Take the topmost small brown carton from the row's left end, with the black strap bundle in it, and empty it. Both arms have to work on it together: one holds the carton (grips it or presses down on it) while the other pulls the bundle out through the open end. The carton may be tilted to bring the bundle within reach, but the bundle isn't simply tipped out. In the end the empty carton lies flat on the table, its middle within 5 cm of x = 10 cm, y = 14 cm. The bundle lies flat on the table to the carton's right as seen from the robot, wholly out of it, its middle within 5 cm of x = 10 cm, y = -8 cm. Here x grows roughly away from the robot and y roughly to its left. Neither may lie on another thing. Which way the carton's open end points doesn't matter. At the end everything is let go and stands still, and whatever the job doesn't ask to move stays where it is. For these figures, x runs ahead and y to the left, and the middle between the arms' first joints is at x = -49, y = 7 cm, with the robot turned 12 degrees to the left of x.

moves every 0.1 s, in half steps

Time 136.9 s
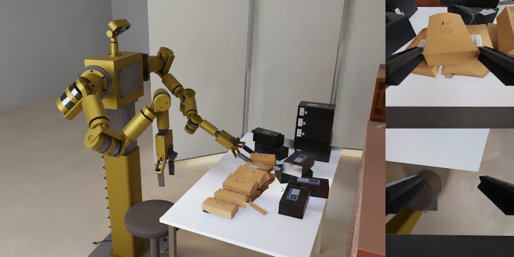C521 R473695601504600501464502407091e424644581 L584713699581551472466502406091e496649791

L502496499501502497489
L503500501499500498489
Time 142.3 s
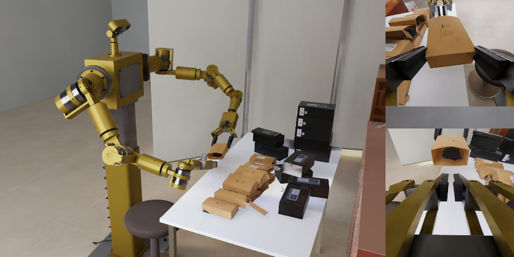C521 R527704669535539585594486467009e429664607 L537697703469557424412514546076e534618830

R504508528 L493456494524496489500
R506508528 L492452490529496485500
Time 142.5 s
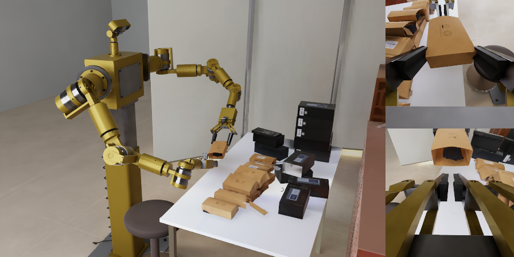C521 R528704671536539585593486467009e429665608 L537695704472563428411512545076e534610829

R503506520 L492448484530498484500
R501502515 L490448480530498484500
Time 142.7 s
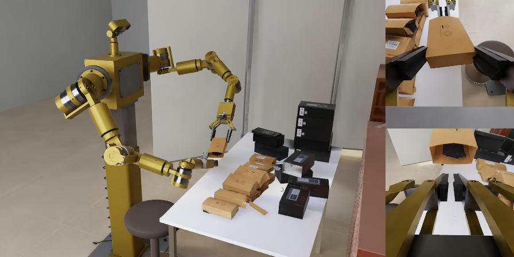C521 R528705674535539585594486468009e429665609 L536689702477575438411510544076e530596820

R500500506 L492454478528498483500
L490460478527500486500
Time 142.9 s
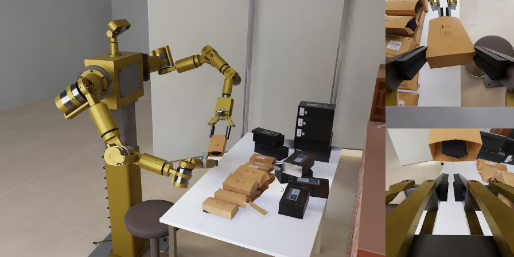C521 R528705674535539585594486468009e429665610 L535684700482582446411509544076e525587812

L492472484520500490500
L495482487512500491500
